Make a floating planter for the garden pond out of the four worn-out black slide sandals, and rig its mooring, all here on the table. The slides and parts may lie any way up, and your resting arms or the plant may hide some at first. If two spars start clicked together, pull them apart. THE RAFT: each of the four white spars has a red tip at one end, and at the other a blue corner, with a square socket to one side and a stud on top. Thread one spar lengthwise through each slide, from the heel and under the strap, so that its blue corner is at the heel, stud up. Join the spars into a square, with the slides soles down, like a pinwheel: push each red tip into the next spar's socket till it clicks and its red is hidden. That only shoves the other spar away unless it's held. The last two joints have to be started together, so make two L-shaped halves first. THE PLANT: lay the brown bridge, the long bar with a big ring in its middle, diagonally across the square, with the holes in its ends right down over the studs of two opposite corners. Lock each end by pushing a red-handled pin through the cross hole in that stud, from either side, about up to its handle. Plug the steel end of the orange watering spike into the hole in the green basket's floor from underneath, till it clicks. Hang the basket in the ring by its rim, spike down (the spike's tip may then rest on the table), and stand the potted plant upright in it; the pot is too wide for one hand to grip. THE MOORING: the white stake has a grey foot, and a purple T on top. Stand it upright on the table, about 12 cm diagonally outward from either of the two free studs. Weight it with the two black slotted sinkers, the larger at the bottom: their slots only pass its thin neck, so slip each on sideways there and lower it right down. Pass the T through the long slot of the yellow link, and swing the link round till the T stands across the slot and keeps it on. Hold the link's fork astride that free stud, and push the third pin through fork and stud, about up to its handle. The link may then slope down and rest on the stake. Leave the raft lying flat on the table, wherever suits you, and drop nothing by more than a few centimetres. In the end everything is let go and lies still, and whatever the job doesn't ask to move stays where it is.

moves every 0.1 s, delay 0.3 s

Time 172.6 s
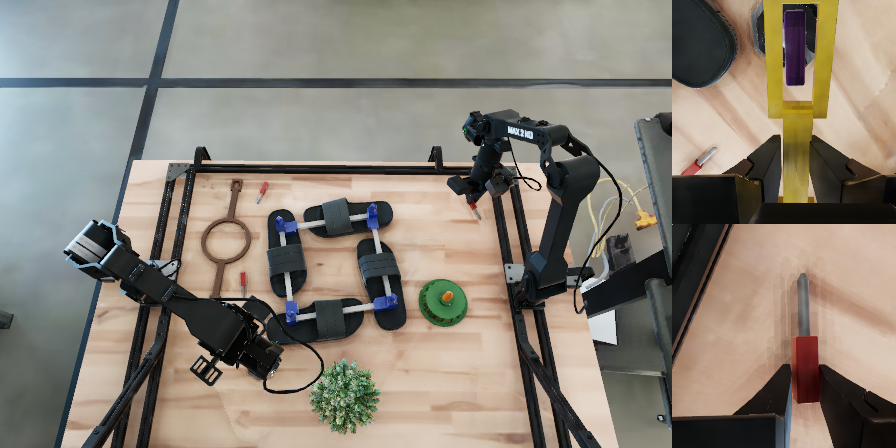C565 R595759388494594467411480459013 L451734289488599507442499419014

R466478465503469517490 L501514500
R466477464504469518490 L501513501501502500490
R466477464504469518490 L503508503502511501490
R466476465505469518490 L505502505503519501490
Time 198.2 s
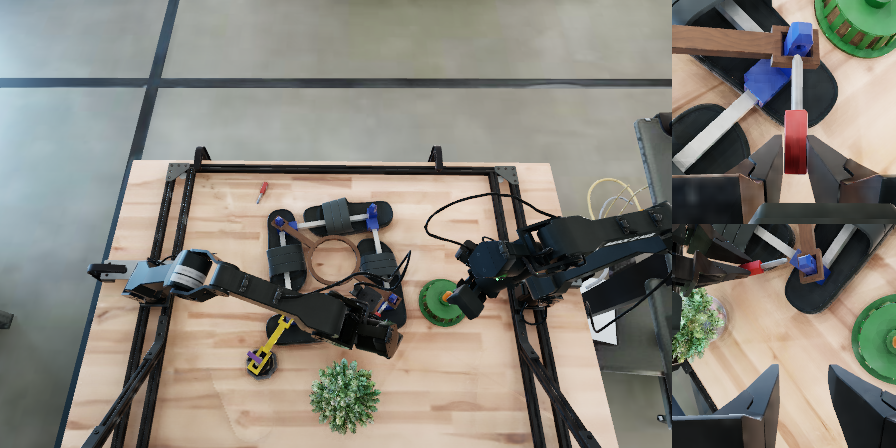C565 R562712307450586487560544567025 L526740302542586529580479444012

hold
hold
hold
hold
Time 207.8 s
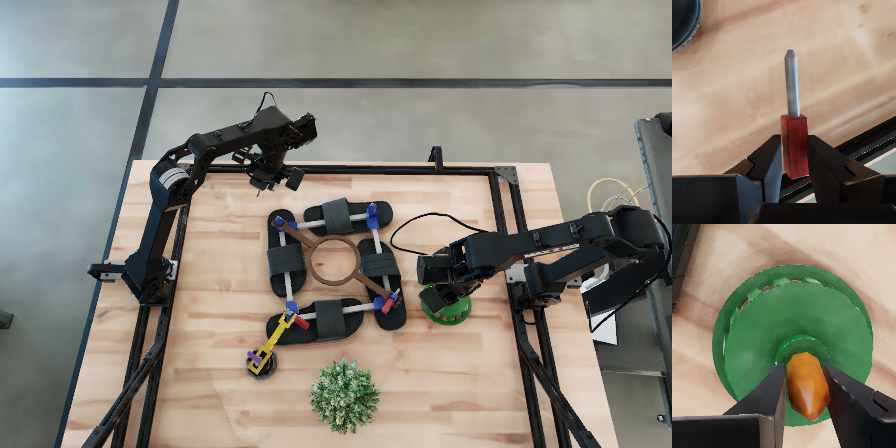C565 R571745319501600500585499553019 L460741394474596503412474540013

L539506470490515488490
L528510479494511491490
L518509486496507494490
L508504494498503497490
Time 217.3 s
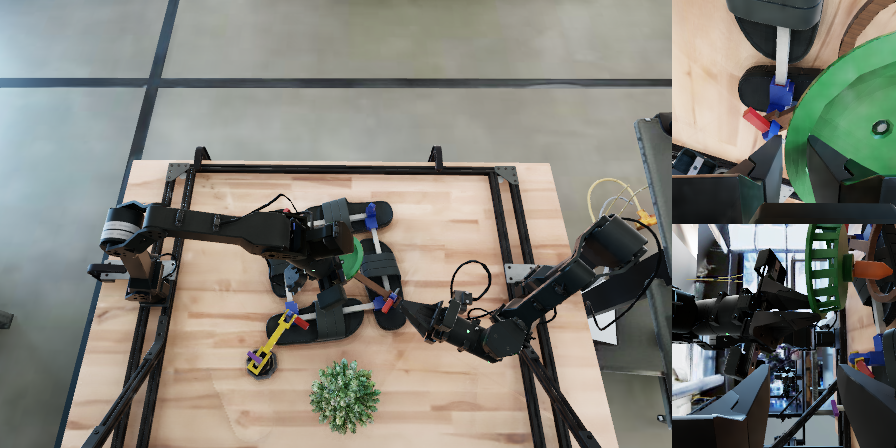C565 R536714304410500543501600501035 L508723323540592497475514596013

L498505508502500512490
L499502504501500506490
hold
hold
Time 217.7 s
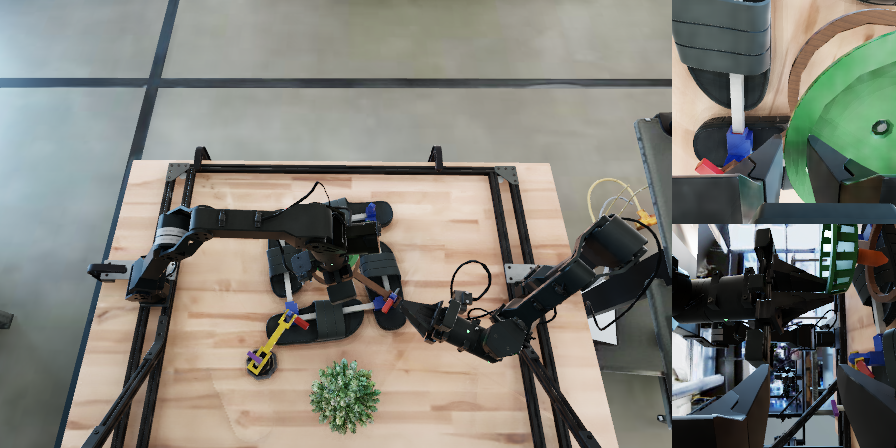C565 R536714304410500543501600501035 L507727327514599503474501597013

hold
hold
L501508500504500500490
L502515500508499500490
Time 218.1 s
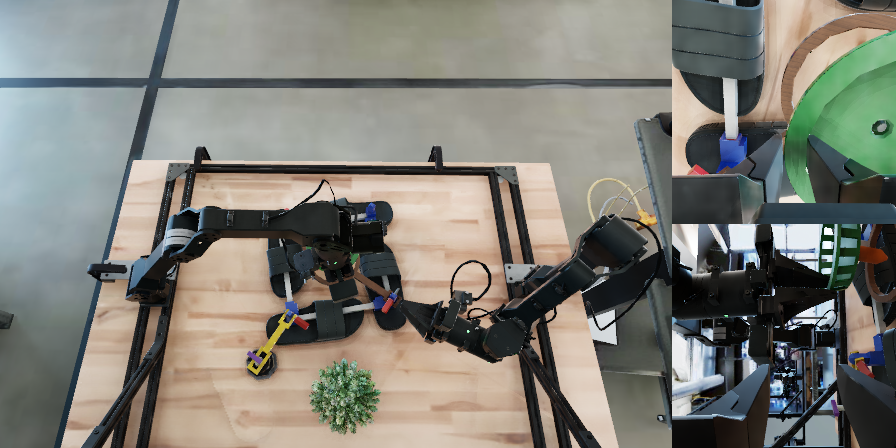C565 R536714304410500543501600501035 L506727328512599503474500597013

L501520500508499501490
L500522501506499501490
L500521501503499501490
L501519501
L500517500
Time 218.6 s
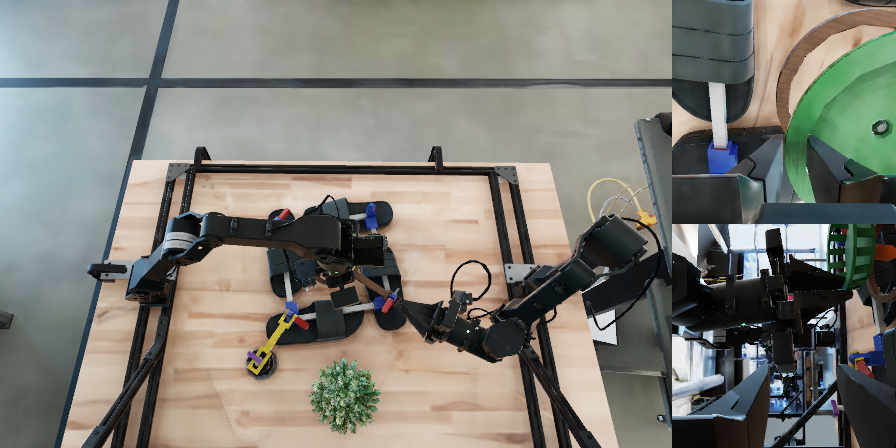C565 R536714304410500543501600501035 L507734328512599513474491596013

L500517500
L500514500
L500510500
L500505500
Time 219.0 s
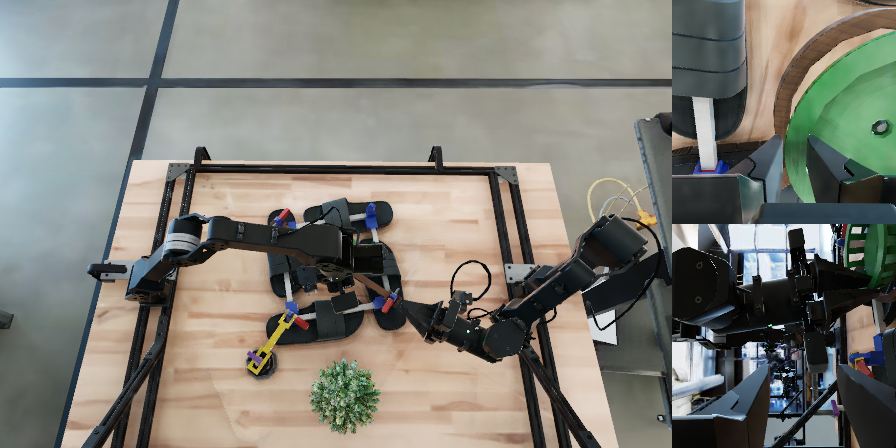C565 R536714304410500543501600501035 L507741328511598514473490596013

L499502500
hold
hold
hold
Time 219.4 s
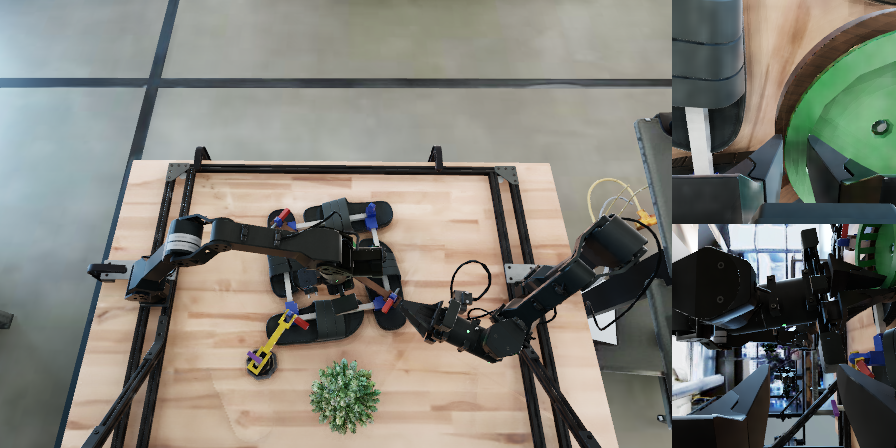C565 R536714304410500543501600501035 L507743328511598514473490596013

hold
R499504496504498496523 L500500500500500500514
R499507492509496493523 L500500500500500500512
R497513486517491489514 L500500500500500500510
R496518481523488485500
R495522478527485484500 L500490500
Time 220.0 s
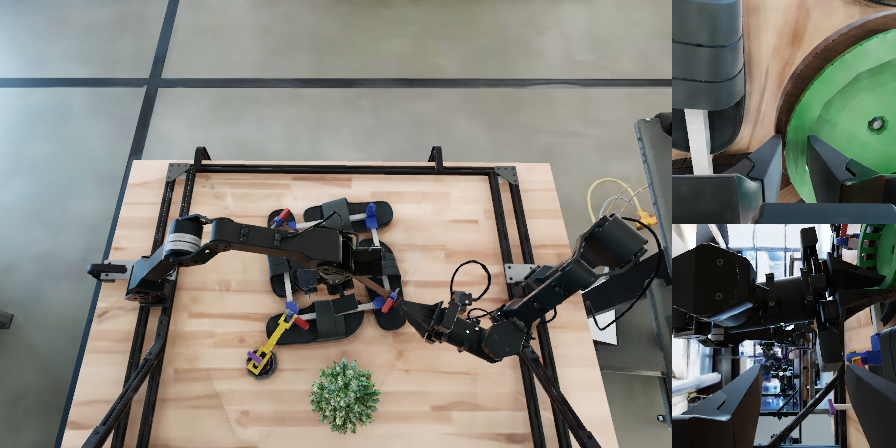C565 R536716303409502541506600507055 L507743328511598514473490596023

R494522477527484485500 L500479500
R494522477528483487500 L499473497500496497535
R495523477529482487500 L497473493499492496535
R495523477529481489500 L497481485498483491523
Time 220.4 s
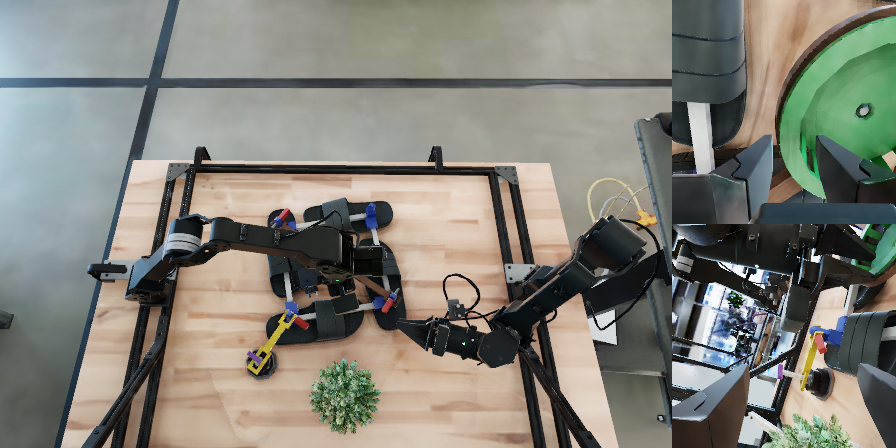C565 R534725293403512522521586547057 L507738328512598514473490596029

R494522477529480491500 L495487480497476488505
R495522477529480493500 L493490474496471486500
R495522476528479494500 L493489474494469484500
R495522476528478496500 L493488474493468483500
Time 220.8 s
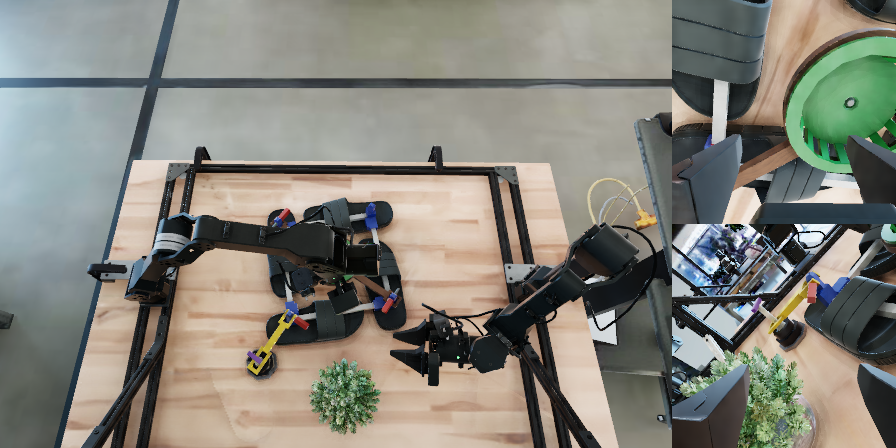C565 R532734286402522505517561578057 L505731323519597515453495588058

R494521477528478497500 L493490473492468483500
R495519479525479499500 L493489474490469483500
R496519481523480500500 L493490473489470483500
R494518484517484501500 L493492474488470482500
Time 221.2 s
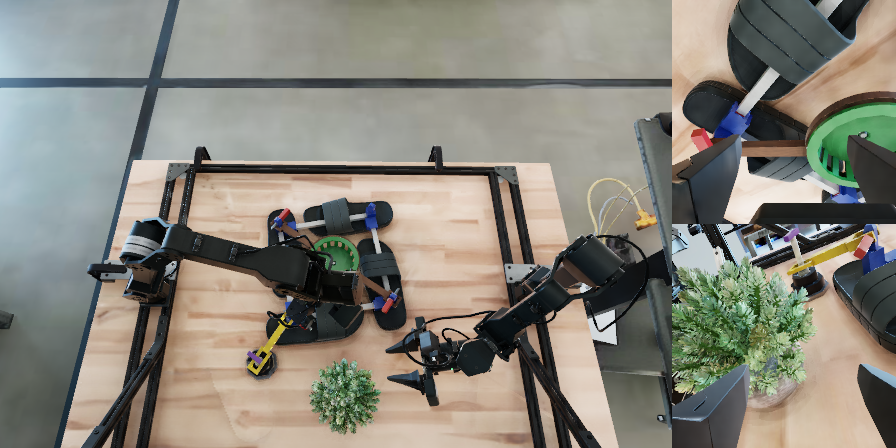C565 R531743277406531485493525596057 L502727312533593519421516559058

R492518486512488501500 L493493474487471482500
R490516492506495501500 L492494473485472482500
R490514496 L493494473484472482500
R494508499 L493496473483473481500
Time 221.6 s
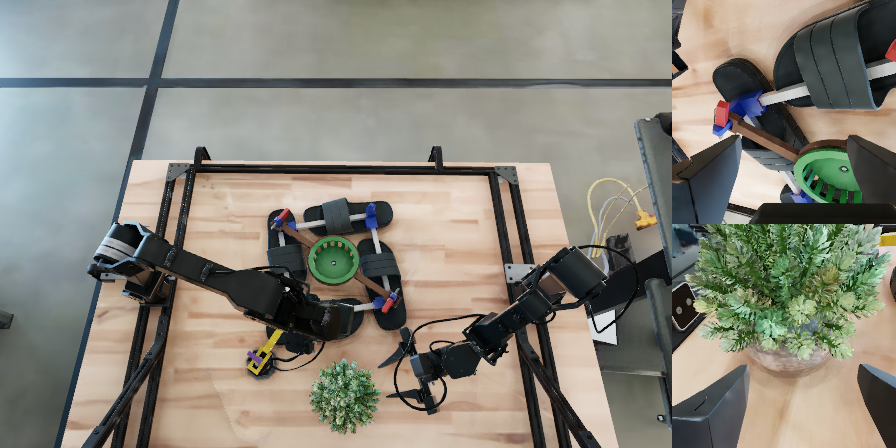C565 R528751270411537472470501595057 L500723302546586522412543519058

R498503500 L492497474483474481500
L493498474482475481500
L493499473481476481500
L493499473479477480500
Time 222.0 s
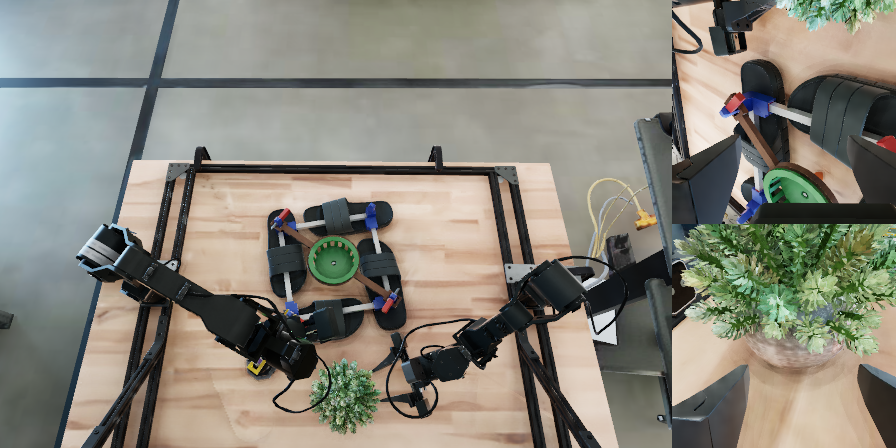C565 R526754269412537472469499595057 L497721291559577524427564475058

L492500473478477480500
L492499473477479480500
L493500474477480481500
L493500473476481481500
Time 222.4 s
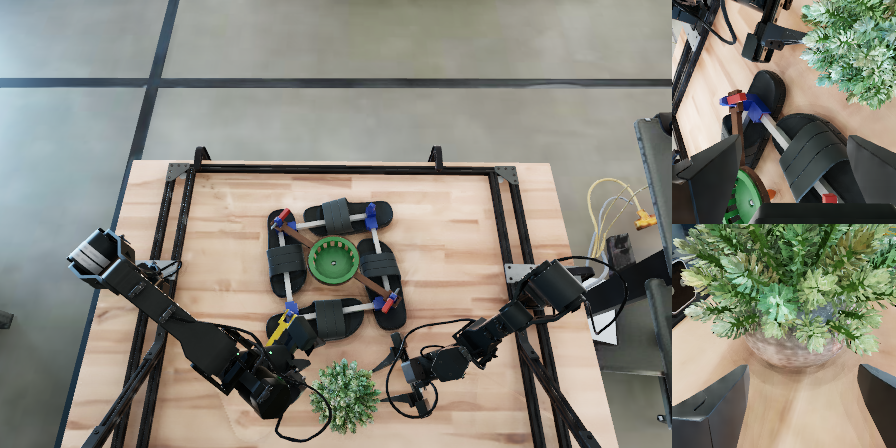C565 R526754269412537472469499595057 L494720280570566526460567437058

L493500473476482480500
L492500473475483480500
L492500474474484480500
L493502476476487482500
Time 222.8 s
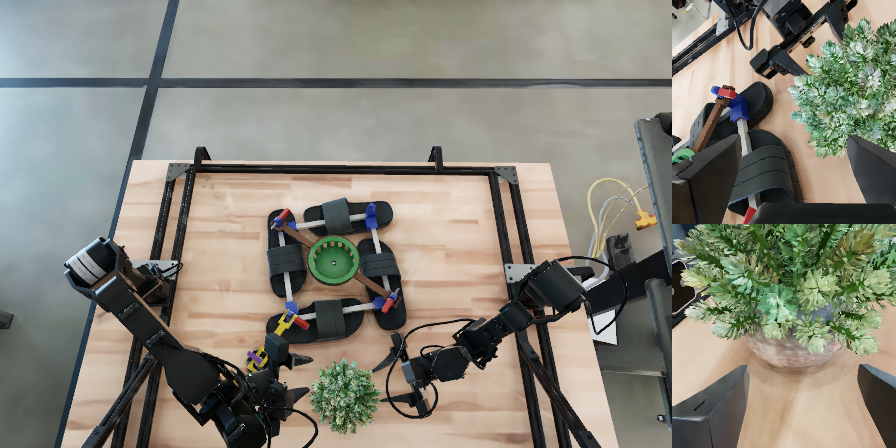C565 R526754269412537472469499595057 L491720269580554527498547412058

L494504478478489483500
L496519483483492487500
L497532487487494491500
L499550493494497496500
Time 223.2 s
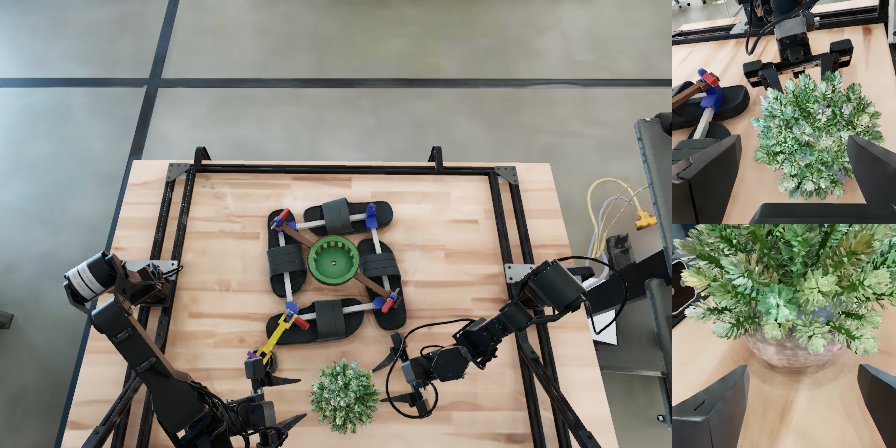C565 R526754269412537472469499595057 L488721259587541527524513404058

L500560497
L505556501
L510546503
L511531503
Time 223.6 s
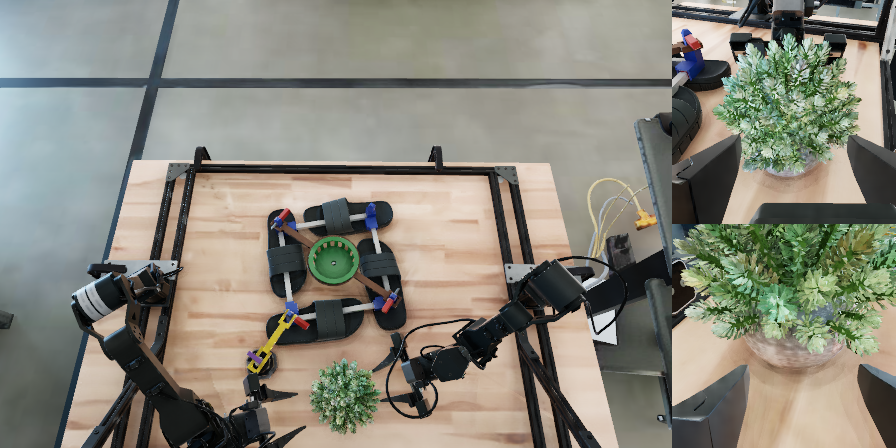C565 R526754269412537472469499595057 L487741256589537528530500405058

L508521502
L504510501
L501504500
hold
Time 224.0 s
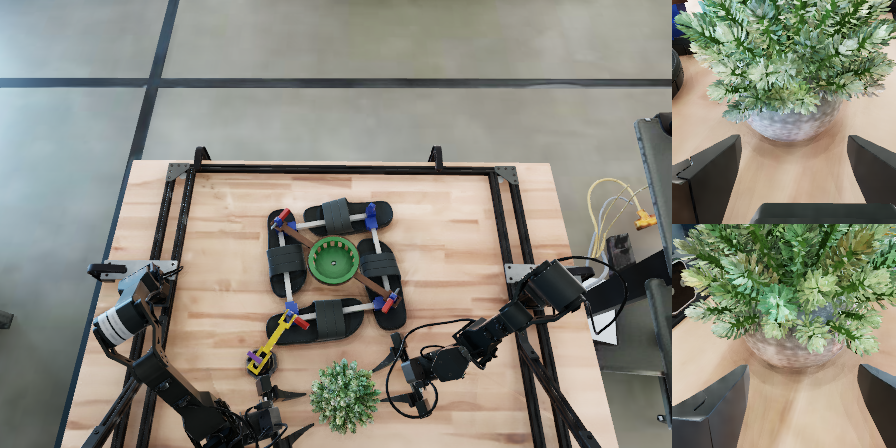C565 R526754269412537472469499595057 L491752257589537528530500405058

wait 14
R493502498 L506502503499500499500
R487502496 L513503506
R483503496 L517505508
R483504496 L517504508
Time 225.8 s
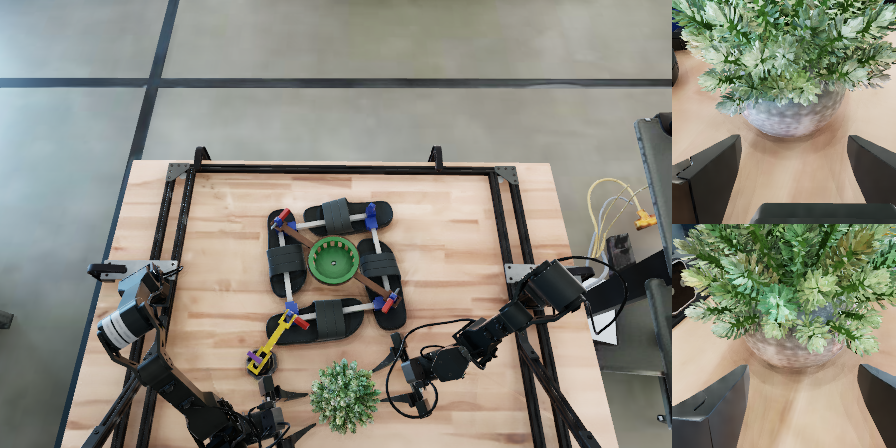C565 R525755269412537472469499595057 L492754257589537527530499405058

R488502496 L512503505
R494501498 L507501503
R495500499 L504500501
R496500499 L504500501
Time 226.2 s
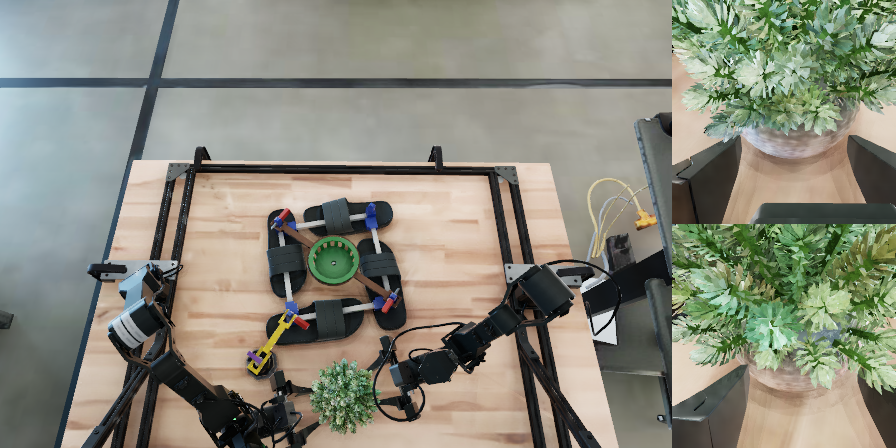C565 R519756267412537472469500595057 L498755261589537527530499405058

R496500498 L504499502
R496499499 L504499501
R496498500 L504500502
R497499500 L504499502
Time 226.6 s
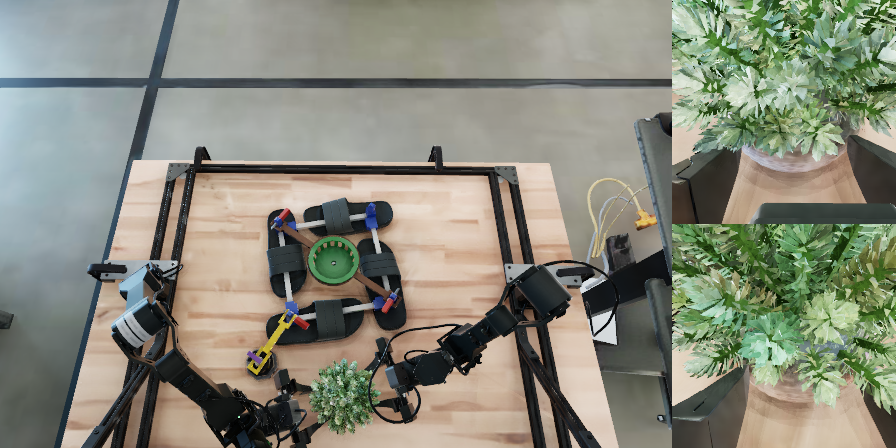C565 R518756266412537471469500595057 L499755260589537527529499404058

R497498500 L503499502
R497498500 L503499503
R497499500 L503499502
R498499501 L503500502
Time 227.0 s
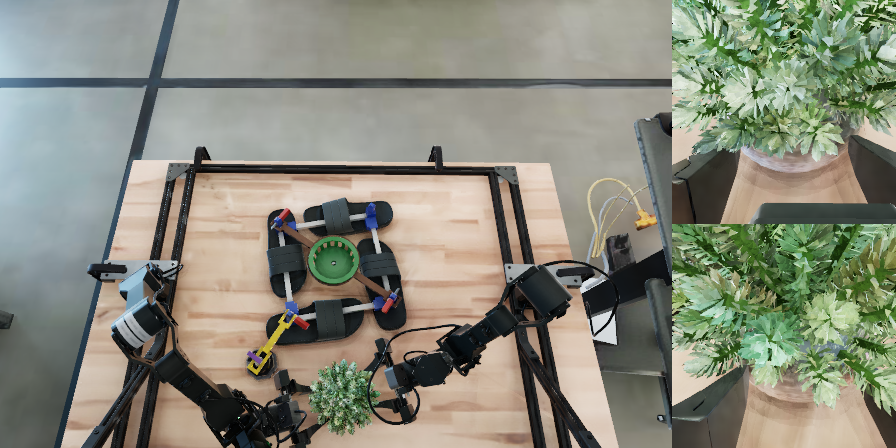C565 R518756266412538471469500595057 L499755260589537527529500404059

R498499501 L504499503
R498500501 L504499503
R497499500 L503499502
R498499501 L503499502
R498498501 L504499503
R498499501 L504499503
R497499501 L503499502
R497498501 L503499502
R498499500 L504499503
R498495500 L503495503
R499491501 L502492502
R499485501 L502485503
R498480502 L502480502
R498475510 L500476511
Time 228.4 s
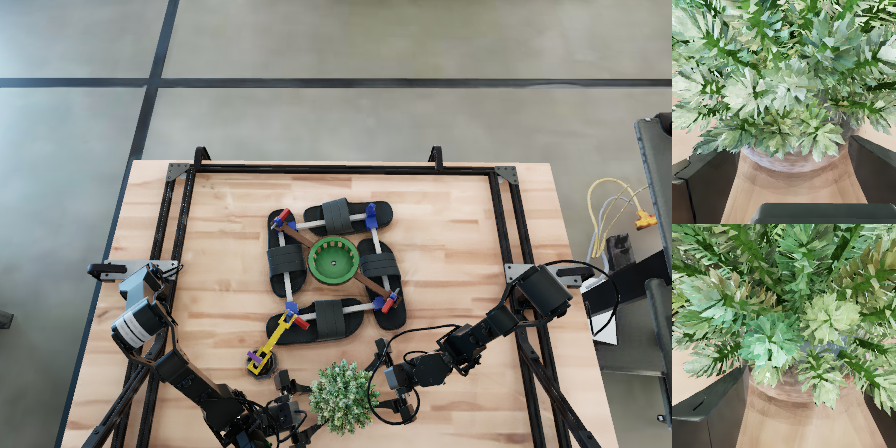C565 R518756266412539471468500595058 L500755261589538527529500404059

R498473519 L500474520500501499500
R497471526500502501500 L499472528
R497470528 L498471530500501500500
R496469529500502501500 L498471532500501500500
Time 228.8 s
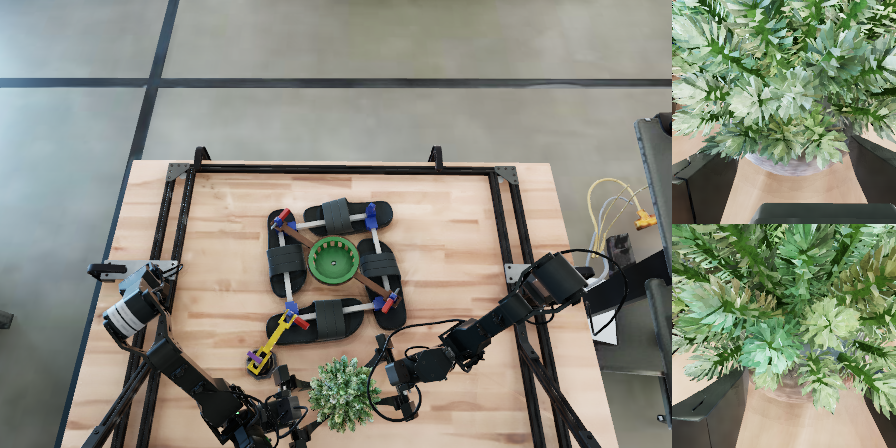C565 R517747270412539471468500595058 L499746264589537526529500404059

R497470530500502501500 L498471532
R497471531500503501500 L498473533500502499500
R497472532 L498474534
R496480535500503500500 L497482537500502500500
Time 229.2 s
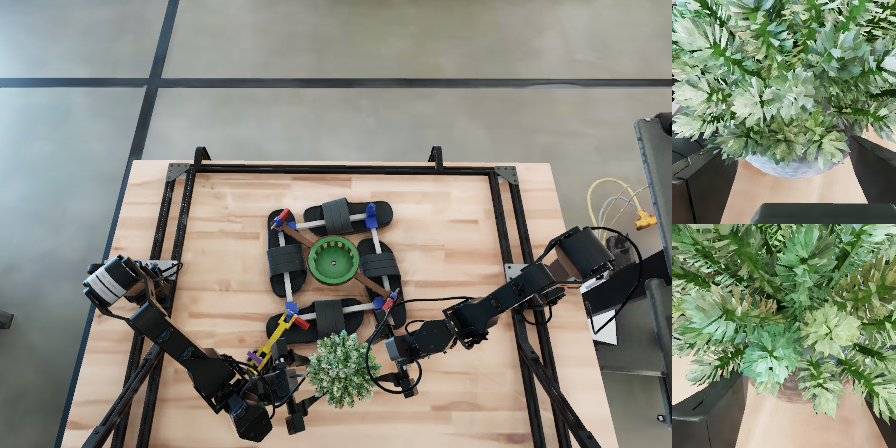C565 R516735283412539474471500596058 L498733278589538524526500403059

R495486538 L497488539500502500500
R496493539500503501500 L497495542500503500500
R496495540500503501500 L498498542
R496496539500503501500 L498499541500502499500
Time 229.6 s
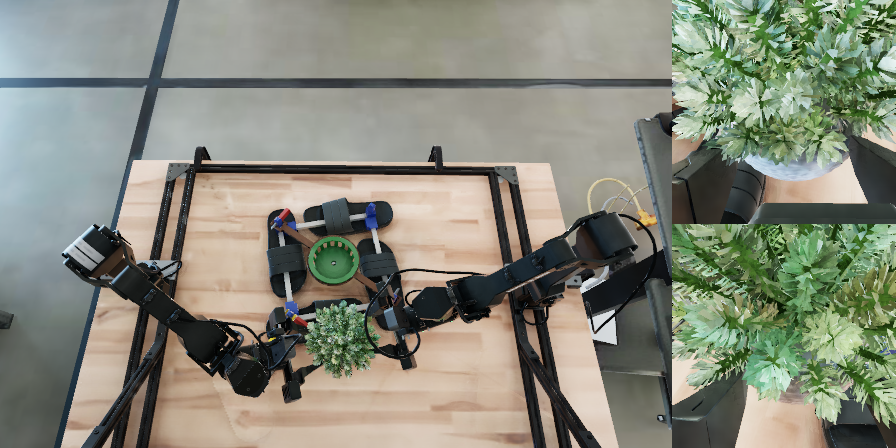C565 R515729295411540476474500597058 L497727290590538522523500403059

R495496540 L497499541501502499500
R495497540501502502500 L497498542501503499500
R495496540501503502500 L497499542
R495497539 L497499541500503500500
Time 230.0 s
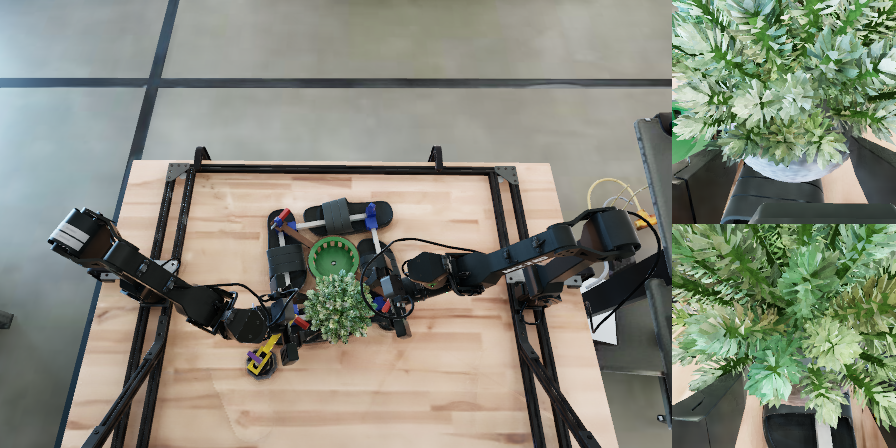C565 R514729311410540480478501598058 L496727307591538519520499402059

R495496540500502501500 L497499540500503499500
R495498536500502501500 L498501537
R496500531500502501500 L498504532500502499500
R496504527501502502500 L498507529500502500500
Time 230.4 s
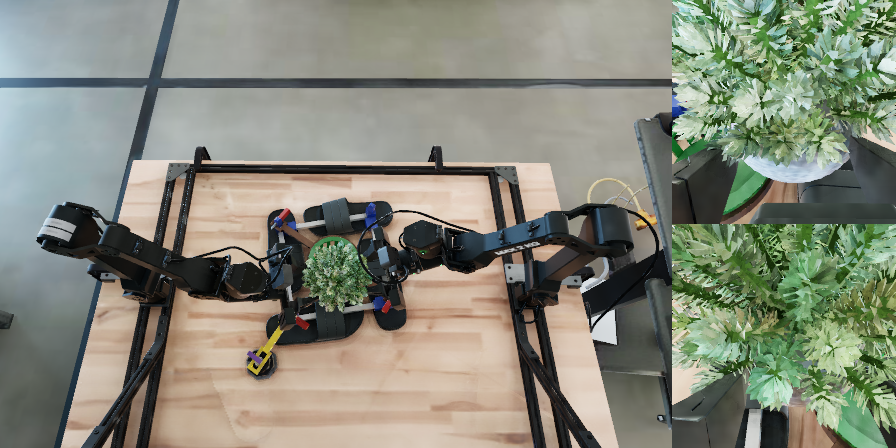C565 R513729329410539483482501598058 L495727326591538515517499401059

R496508526 L498509527500502500500
R496511518 L499513519
R497512512 L500515512
R498514504 L501516504
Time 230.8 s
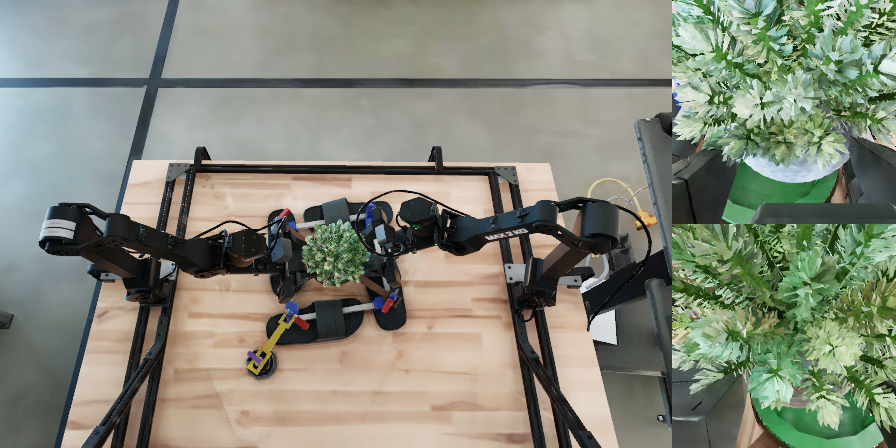C565 R512733340409538486485501599058 L494731337591538513515499401059

R498514501 L501515501
R499511499 L501513500
R499508500 L501509500
R499506499 L500508500
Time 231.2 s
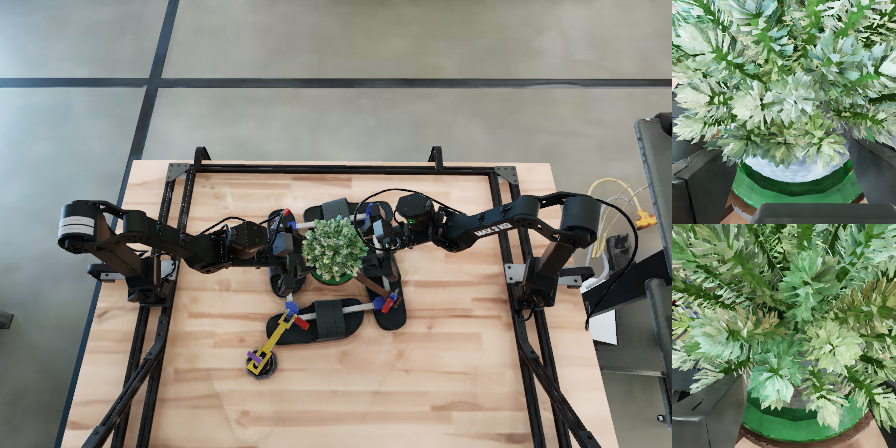C565 R512739342409539486485501599058 L494738340592538513515498401059

R499506500 L500508500
R500504500 L500505500
L500502499
hold
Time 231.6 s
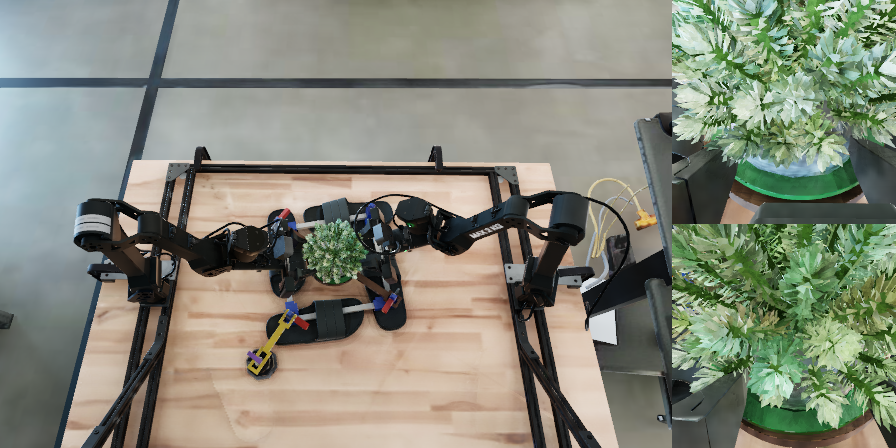C565 R512741342408537485485501599059 L494740340592537513515498401060

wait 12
R503503499 L497503500
R506504500 L493505499
R514500501 L487500498
R518492503 L482492497
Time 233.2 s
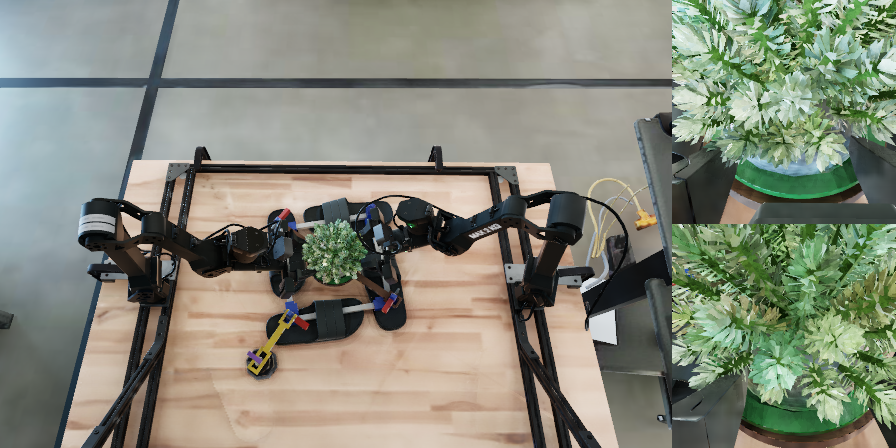C565 R512742342408537485484501599059 L493741339592537513514498401060

R526486504 L474486496
R531483505500501499500 L468484496
R526486504 L474487496
R518490502 L482491497
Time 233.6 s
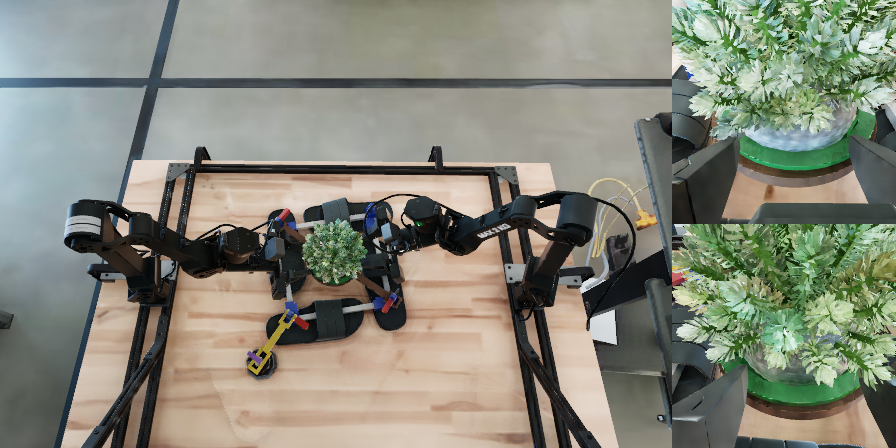C565 R519739343408537485484501599059 L486738338592537513515498401059

R509496501 L491495499
R503499500 L496499500
hold
hold
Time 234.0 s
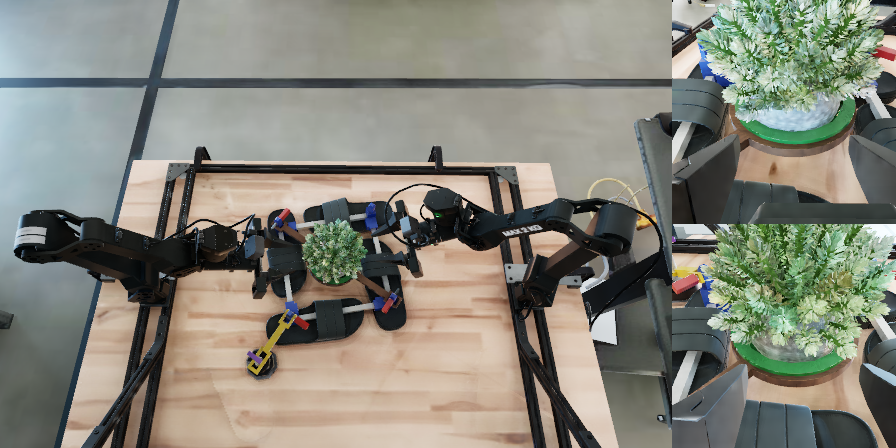C565 R527734344408538486486501599059 L478734337592537513515498401059

hold
hold
hold
hold
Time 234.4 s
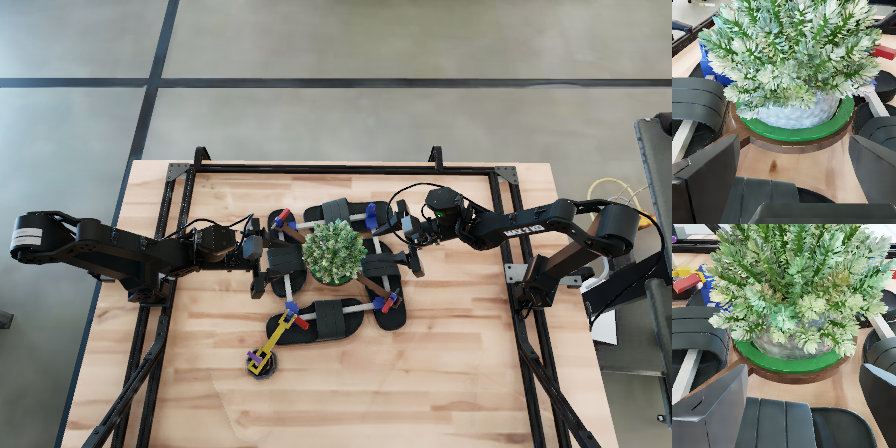C565 R527734344408538486485501599059 L478734337592537513515498401059

hold
hold
hold
hold
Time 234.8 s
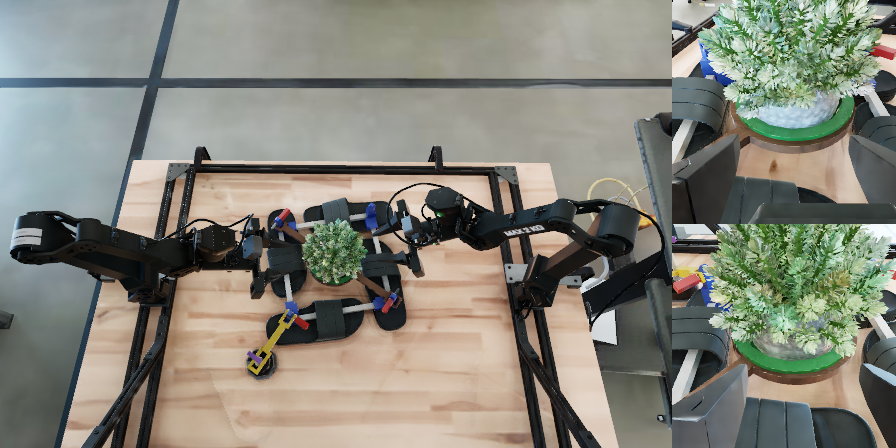C565 R527734344408538486485501599059 L478734337592537513515498401059

hold
hold
hold
hold
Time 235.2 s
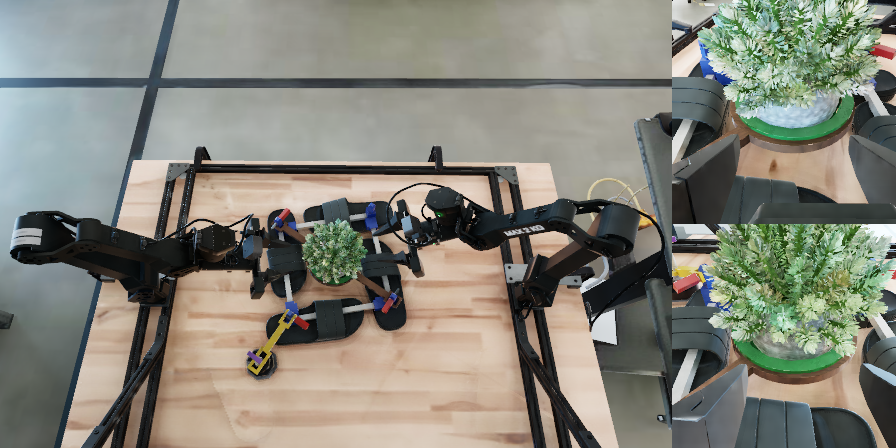C565 R527734344408538486485501599059 L478734337592537513514498401059

done
